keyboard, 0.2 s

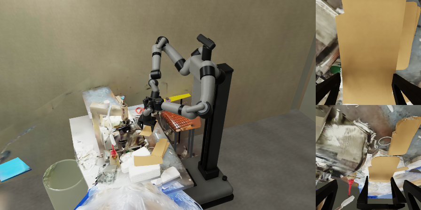R -43 1107 1549, -21 84 -50, 93 0 -38, 89. L -69 1159 1411, 0 100 1, 95 1 -32, 67. Camera 1320, 0 56 83, 100 0 0

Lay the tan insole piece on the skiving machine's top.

R> s3 k1 x1 L> a3 r3 w1 e1 x6
